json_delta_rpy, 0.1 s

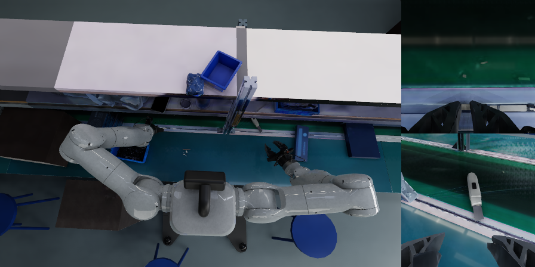R 304 -369 85, 79 36 -50, 42 -91 0, 47. L 399 307 11, 47 -1 -88, -1 -100 1, 8. Camera 15 9 1160, 30 1 -95, 5 -100 0

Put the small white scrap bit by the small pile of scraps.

{"right": {"grip": 0.61}, "left": {"position": {"x": -1.1, "y": -1.4, "z": 7.7}, "grip": 0.00}}
